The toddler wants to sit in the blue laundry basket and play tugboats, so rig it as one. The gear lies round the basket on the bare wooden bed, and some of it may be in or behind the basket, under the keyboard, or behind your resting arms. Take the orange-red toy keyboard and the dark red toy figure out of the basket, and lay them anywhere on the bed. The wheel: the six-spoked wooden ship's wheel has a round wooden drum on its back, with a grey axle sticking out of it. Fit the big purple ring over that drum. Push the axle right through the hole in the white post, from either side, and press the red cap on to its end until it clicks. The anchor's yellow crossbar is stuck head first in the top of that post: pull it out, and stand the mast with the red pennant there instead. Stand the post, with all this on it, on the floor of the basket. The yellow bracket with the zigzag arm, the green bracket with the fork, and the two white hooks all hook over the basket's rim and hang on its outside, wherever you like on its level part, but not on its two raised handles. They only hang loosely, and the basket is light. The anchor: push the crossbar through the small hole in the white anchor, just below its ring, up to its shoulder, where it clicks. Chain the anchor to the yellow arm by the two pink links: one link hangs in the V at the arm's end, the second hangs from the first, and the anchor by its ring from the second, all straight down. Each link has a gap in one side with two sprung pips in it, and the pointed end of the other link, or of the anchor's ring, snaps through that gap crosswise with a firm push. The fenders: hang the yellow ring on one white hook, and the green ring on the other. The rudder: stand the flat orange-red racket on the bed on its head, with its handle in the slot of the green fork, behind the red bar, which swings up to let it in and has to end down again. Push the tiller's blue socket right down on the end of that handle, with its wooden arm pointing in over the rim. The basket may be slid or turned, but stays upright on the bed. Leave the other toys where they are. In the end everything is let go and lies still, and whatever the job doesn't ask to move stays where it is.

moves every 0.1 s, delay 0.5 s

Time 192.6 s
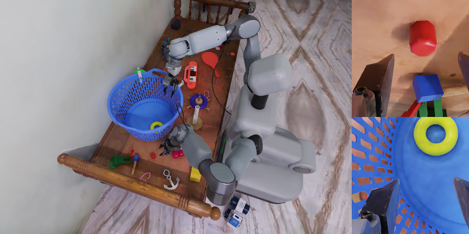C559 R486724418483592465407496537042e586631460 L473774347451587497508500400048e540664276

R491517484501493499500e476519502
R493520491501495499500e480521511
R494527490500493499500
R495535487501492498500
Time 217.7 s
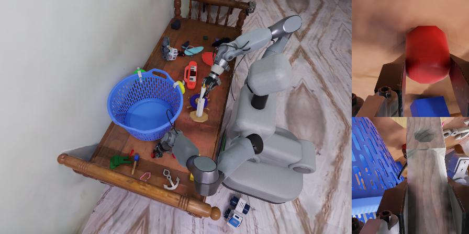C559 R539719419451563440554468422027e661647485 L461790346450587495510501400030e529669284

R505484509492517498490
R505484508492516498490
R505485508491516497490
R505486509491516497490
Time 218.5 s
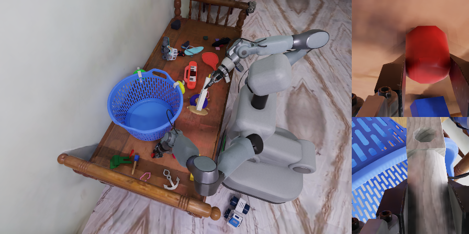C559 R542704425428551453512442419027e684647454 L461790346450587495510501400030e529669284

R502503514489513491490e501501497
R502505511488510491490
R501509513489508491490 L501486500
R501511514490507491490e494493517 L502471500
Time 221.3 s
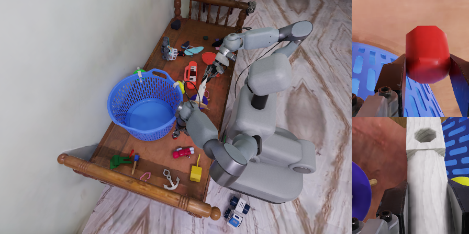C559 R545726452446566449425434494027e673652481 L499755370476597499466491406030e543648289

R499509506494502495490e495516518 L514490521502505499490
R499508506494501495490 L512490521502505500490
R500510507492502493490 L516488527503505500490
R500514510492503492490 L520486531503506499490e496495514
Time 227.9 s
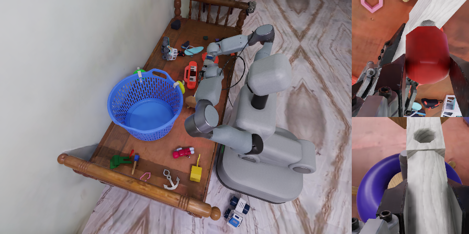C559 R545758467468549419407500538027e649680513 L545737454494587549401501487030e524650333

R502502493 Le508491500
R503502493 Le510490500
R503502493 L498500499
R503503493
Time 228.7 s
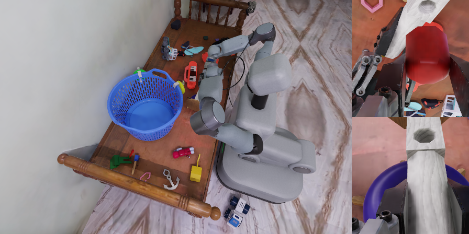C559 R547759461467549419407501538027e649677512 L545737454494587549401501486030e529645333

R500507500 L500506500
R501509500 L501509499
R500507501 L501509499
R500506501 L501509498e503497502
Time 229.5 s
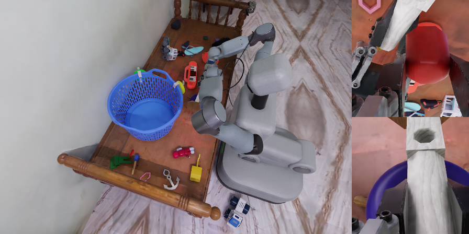C559 R547762460468549419407501537027e649678512 L545739454494587549401501486030e529644334

R500507501 L502510498
R500504500 L502507498
R500504500 L501507499
R500506500 L501508499
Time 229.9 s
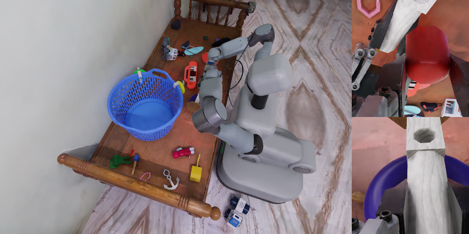C559 R547764460468549419407501537027e648679513 L545742454493587549401500486030e530643334

R500508500 L501510498
R500507501 L501509499
R500507501 L501509499500501499490
R500507501 L501509499
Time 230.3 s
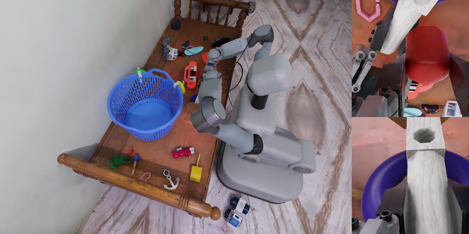C559 R547766460468549419407501537027e648681513 L545745454494587549401500487030e529644335

R500505500 L501507498e500500502
R500505500 L501507499e501499503
R500506500 L500508499
R500507501 L501509498
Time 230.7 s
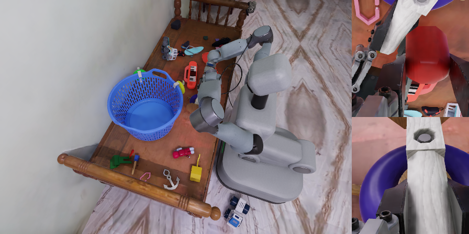C559 R547769460468549419407501537027e648683514 L545748454494587550401500488030e528645336

R500507501 L502509498
R500508501 L501509499499501500490
R500507500 L501509499
R500505500 L501507499e492509501
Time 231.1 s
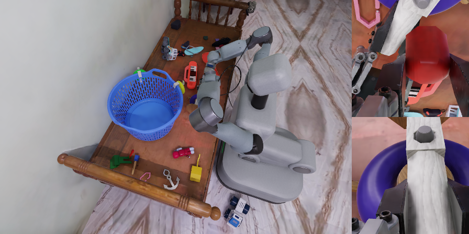C559 R547771460468549419407500537027e648686515 L545750454495587550401501488030e527646337

R500503501 L501504499e493507499
L502502499
hold
hold
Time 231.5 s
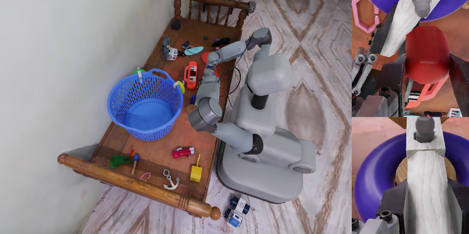C559 R547773460468549419407501537027e648688515 L545753454495587549401500489030e526647338

hold
hold
hold
hold
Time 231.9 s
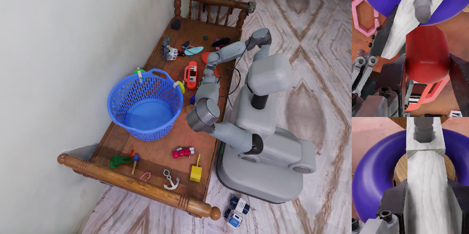C559 R547774460468549419407501537027e648688515 L545754454495587549401501489030e525649339

L500504500499500501490
L500508500
L501510500498500501490
L500511500497500501490
L500506501
L499502500
L499505500
L499509500
L500507500e491511502
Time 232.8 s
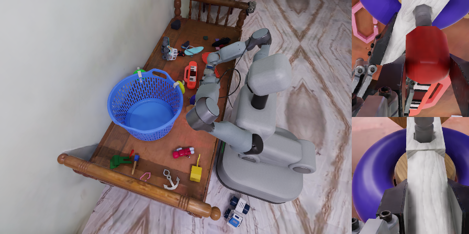C559 R547774460468549419407501537027e648689515 L545757454494588547401499489030e525649340

L501507499e490513502
L502508500
L501509500
L500509499
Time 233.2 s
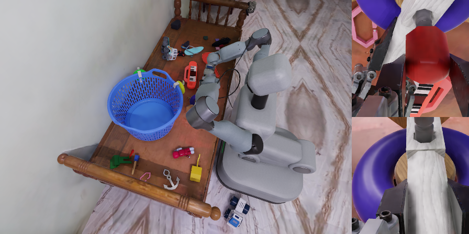C559 R547774460468549419407501537027e648689515 L545759454494588547401499489030e524650342

L500509499
L500509499e492512502
L500508498e491513501
L502508496
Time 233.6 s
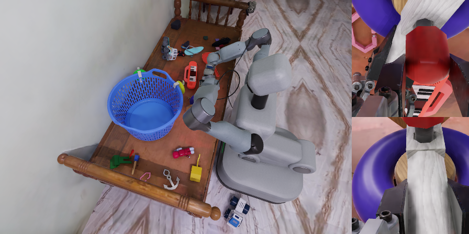C559 R547774460468549419407501537027e648689515 L545762454494588547401499489030e521654343

L503507494498500500490
L502505495
L501504496e498504501
L501504496e497504500
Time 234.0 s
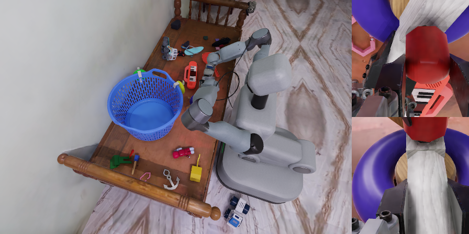C559 R547774460468549419407501537027e648689515 L545765454493588547401499489030e520657343

L501504496
L501504496
L501504496
L501504496
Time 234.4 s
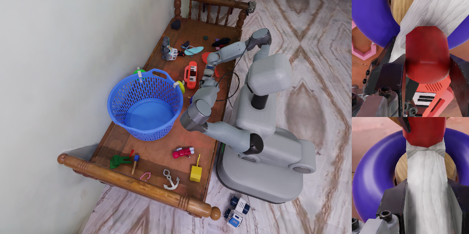C559 R548774460468549419407501537027e648689515 L545765454493588546401498489030e519658343

L501503496
L500501499
L499499501
L499499501499500500514
L499499501499500500513
L499499501500500500511
R500499498 L499498503
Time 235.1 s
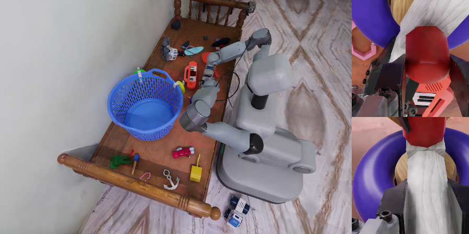C559 R548774460468549419407501537027e648689515 L545765454493588546401498489030e518659343

R500499498 L499498502
R500499498 L499499502
R501499498 L499499502
R501499498 L499499502
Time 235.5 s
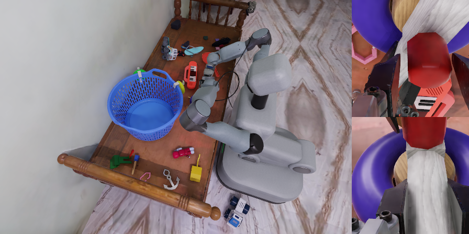C559 R547774460468550419407501538027e648689515 L545766453494589545401498489041e518659344

L499498502
L499498502
L499499501
L499499501
L499499501
L499499501
L499499501
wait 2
R500499500 L500487497
R500498500 L501478493
L502481495
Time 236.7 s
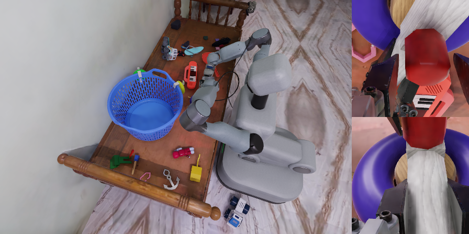C559 R547774460468550419407501537027e648688515 L545765453494589545401499489041e519657342

R500497500 L503486495
R500495500 L502487495
R500495500 L501486496
R500496500 L502489496
R500494500 L503487495e510487493
R500491500 L503484494e513484491
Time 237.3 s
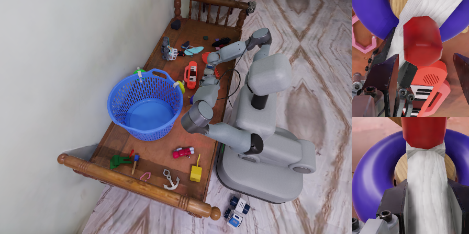C559 R547773460468549419407501538027e648687515 L545759451493589545401498489041e520655339

R500494499 L500489496
R501498499 L500497498
hold
hold
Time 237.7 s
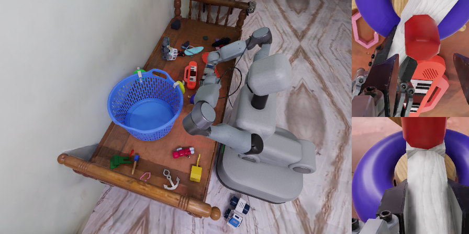C559 R547771460468549419407501538027e648685515 L546752450494589546401499489041e523652336

hold
hold
hold
hold
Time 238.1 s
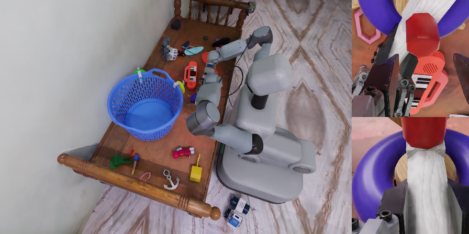C559 R548770460468550419407501537027e648683514 L546751449493589546401498489041e525649333

hold
R500482497502500500490 L494483491504494499540
R500463494505500500490 L487465481508489499540
R500452486511499499490 L483454476511486500529
R502452479516498497490 L484453474511485500510e527488442
R502449474518497497490 L484452473511485500500e530491443
R501448475518497498490 L482452473511485500500
R501448477518496498490 L479455471511485500500
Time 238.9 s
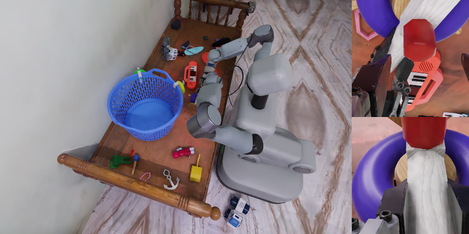C559 R547760458468554422408499538027e649672509 L542741444490585551403502478076e529647322

R500449479519496499490 L477457469511485500500
R497449482519496500490 L473463466510484500500
R495448484519495500490 L470467464510484500500
R492455491517496501490 L473477468508487500500
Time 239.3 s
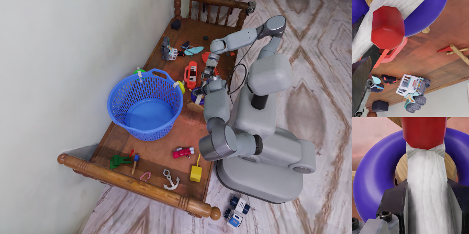C559 R548741450472571435407495536027e652654496 L536724434480578560409507459081e537646301

R490463495514496503490e497486480 L476486473505490501500
R491468497512496502490e496490485 L477491474504491500500
R493477498508498502490 L484494483503494500500
R491478501508498502490 L483497483502494500500
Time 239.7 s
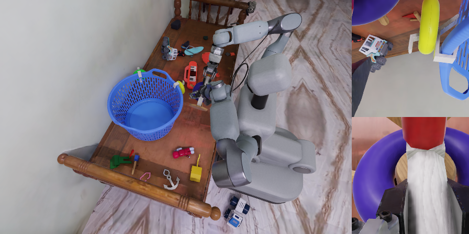C559 R548720442478586454404490528027e654639481 L525708420466568564421516441081e546652282

R491475501510496502490 L478498477502493500500
R488470500511495503490 L474498474503492500500
R491479501507497503490 L483499483502495500500
R489480501507497503490 L483500483501495500500
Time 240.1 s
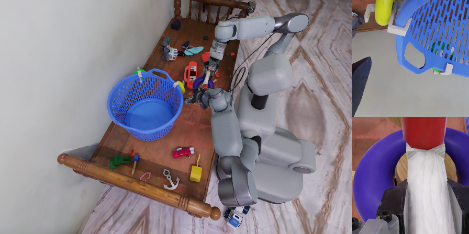C559 R546707439478592468403483519027e652632470 L515703409457564564429520432081e551661270

R487478502509495503490 L476500477501493500500
R483474501510494504490 L473500474502493500500
R487482502507497503490 L481499483502495500500
R483484501507496504490 L481501483501495500500
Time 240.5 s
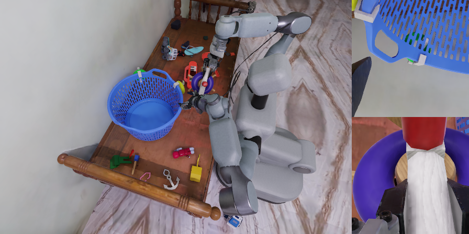C559 R543699438477595477403479512027e650628464 L508702401452562562435522428081e553668264

R479482502508494505490 L476501477501494500500
R476479501509494505490 L472502474501494499500
R482485502506496504490 L480502483500496499500
R479488502506496504490 L480503482500495499500
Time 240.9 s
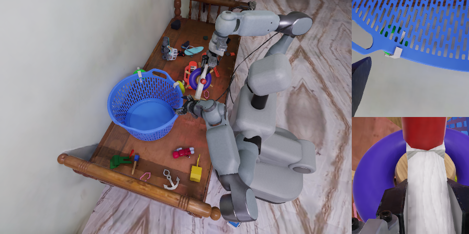C559 R539692438475596487403475502027e646625459 L499702393447561559441523423081e554675260

R472487504507494505490 L475503477500495499500
R467485502508493506490 L471504474501494499500
R477488502505496504490 L480503482501496499500
R475491502505495505490 L481505483500496499500
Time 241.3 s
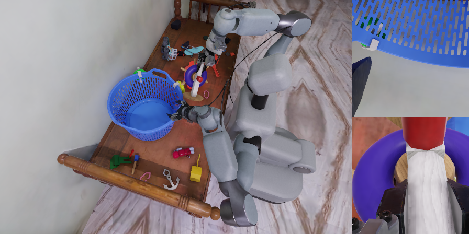C559 R532686437471596494405471491027e642623456 L491702385443560556446524419081e556682257

R467492504506493506490 L475505478499495499500
R462492502506492506490e475499507 L472507474499495498500
R474493502504495504490e482501510 L480505482500496499500
R473495501503494505490 L480506483500496499500
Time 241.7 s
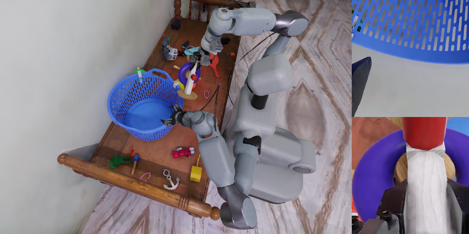C559 R521682438466594500408467478027e634621453 L481703375440560552452525416081e557687255

R466496502506492506490 L475508479499495499500
R462498501506492506490 L470510475499494499500
R474497500504495504490e481502508 L480508483499496499500
R474499501504495504490e480504512 L481510484499496499500e502497500
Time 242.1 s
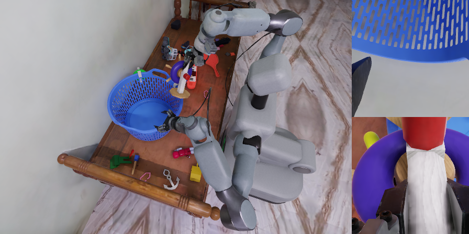C559 R510680438460592503413463466027e627621454 L472705367438562548457524413081e557690254

R467502499505492504490 L475512480499495499500
R463505499505491505490 L471514477499493499500
R474502500504495504490 L480509484499495500500
R476505500504495503490e479506512 L482513486498496499500
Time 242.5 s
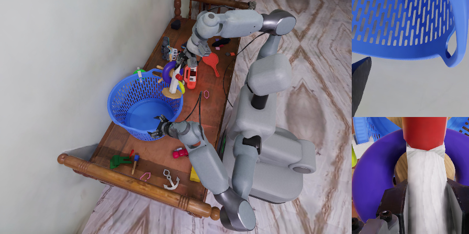C559 R499681437455589505419462455027e620621455 L464708360436563544462524411081e558691254

R469508498505492504490e473509515 L476516483498495499500
R465512496504491503490 L472520480498493499500
R476506498503494503490 L481514486499495499500
R477509499504494503490 L483517488498495499500
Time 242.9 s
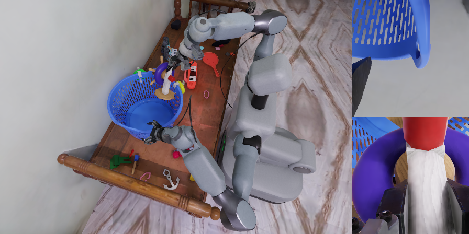C559 R488683436450587505426461444027e611622457 L455712353433564539468522408081e558691254

R473514498506492503490e475511511 L478522486497494500500
R470520496506491502490e469514513 L477528484497494500500
R479511496502494501490 L484520489498495499500
R481512496503494501490 L486522491498495499500e495487506
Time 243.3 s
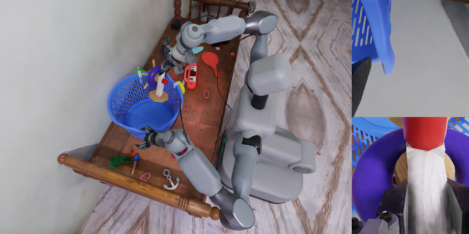C559 R477688434447585505435463434027e602625460 L447718347431565533474521406081e556690255

R477518496505491502490 L483527491498494500500e493486507
R476526495506490501490e474516510 L482533488497493500500
R483516499504495501490e480515513 L488523492498495500500
R486516496502494501490 L491526495498495500500
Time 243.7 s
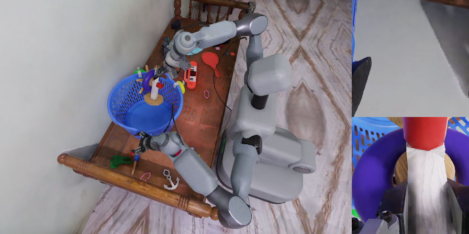C559 R468696432446584504444467424027e593629462 L439726342429566526482518403081e554688256

R483520495504492501490 L488530495497494501500
R483529495506491499490 L489539494496494499500
R488519497504494500490e482516509 L492527495498495499500
R489518499504494500490e483518513 L493526496498495500500
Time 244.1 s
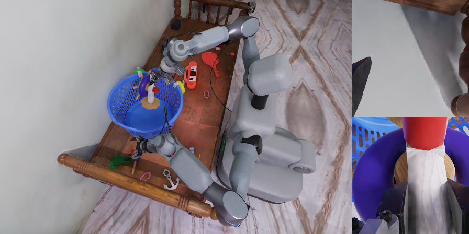C559 R461705430445584504454473415027e585633463 L433736339427566519489516402081e550684259

R488524496504492500490 L491532497498494501500
R489532492505491499490 L492540497497494500500
R492521496504494500490 L495528496497496500500
R493521498504495499490e484518509 L494526497497495500500
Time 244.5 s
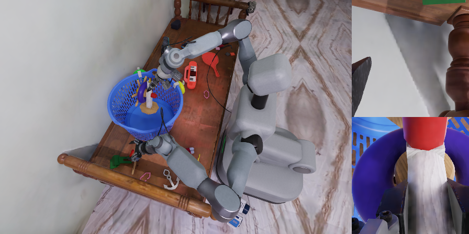C559 R457715427446584503464480409027e578637464 L429747338426566511497513401081e545682263

R491525496505493499490e480523510 L491531497498494501500
R491531493504492498490 L492537498497494500500
R492520495503494500490 L494527497498495500500
R492515498503495500490 L497512499
